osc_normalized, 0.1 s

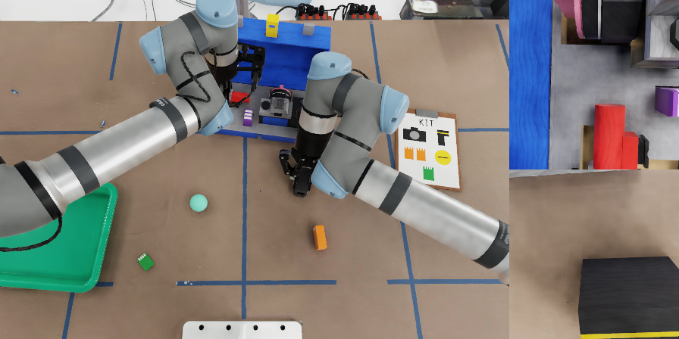R 438 -143 38, -48 8 -87, -17 -99 1, 33. L 692 52 49, 3 1 -100, -99 14 -3, 50. Camera 186 -24 821, 35 0 -94, 0 -100 0

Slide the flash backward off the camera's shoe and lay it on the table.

[0.000, 0.000, 0.000, 0.000, 0.000, 0.000, -0.15, -0.005, 0.001, 0.000, 0.000, 0.000, 0.000, 0.77]
